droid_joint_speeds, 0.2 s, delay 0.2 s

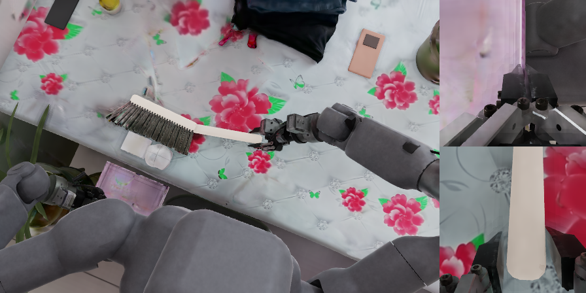R joints -128 -59 67 104 67 5 -33, 346 24 11, -22 61 -76, 94 34 0, 38. L joints -8 46 92 -125 -8 -37 54, -3 305 -23, 0 -64 -77, -100 1 0, 3. Camera 114 32 1093, 16 7 -98, 38 -93 0

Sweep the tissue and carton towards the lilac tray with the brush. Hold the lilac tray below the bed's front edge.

[0.05, 0.06, -0.05, 0.26, -0.07, -0.05, 0.16, 1.00, 0.00, 0.00, 0.00, 0.00, -0.01, 0.00, 0.00, 1.00]
